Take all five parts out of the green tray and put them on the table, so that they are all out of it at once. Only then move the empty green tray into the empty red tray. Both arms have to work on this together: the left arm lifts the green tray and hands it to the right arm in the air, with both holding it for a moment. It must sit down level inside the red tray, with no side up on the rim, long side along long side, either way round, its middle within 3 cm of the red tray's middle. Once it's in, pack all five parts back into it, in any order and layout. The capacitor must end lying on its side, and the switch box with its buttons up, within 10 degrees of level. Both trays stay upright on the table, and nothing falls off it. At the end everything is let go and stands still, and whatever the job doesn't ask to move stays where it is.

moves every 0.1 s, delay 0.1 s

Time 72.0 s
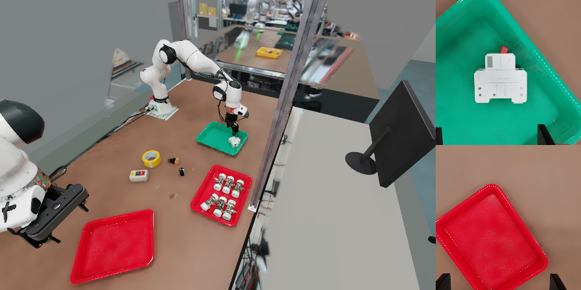C544 R400639305503600499465500406089e290575356 L525712499502600504539503408087e434604564

L508507501496501503500
L508506501496500503500
L508506502496500503500
L508506502496501503500
L505504501496501503500
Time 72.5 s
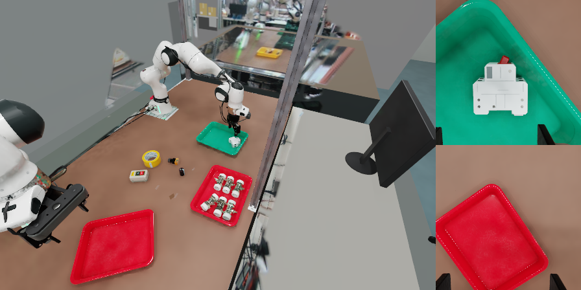C544 R400639305503600499465500406089e290575356 L529715500502600504540503409087e436607564

L503503500496501503500
L500501499496501503500
L499500499497501502500
L499500499497501502500
L499500499497501502500
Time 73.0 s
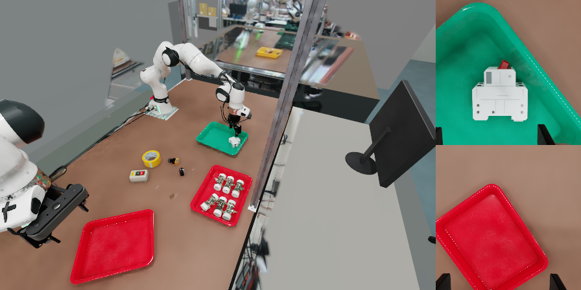C544 R400639305503600499465500406089e290575356 L530716501501600503541502409087e437608564

L499500500497501502500
hold
hold
hold
hold
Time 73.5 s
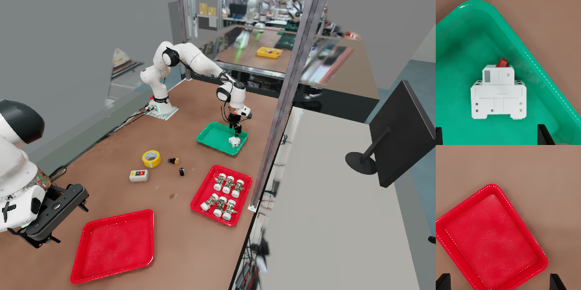C544 R400639305503600499465500406089e290575356 L530716501500600501540501408087e438608564

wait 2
L500510496499501501500
L500521493
L501530492498502501500
L503536491
L504538492
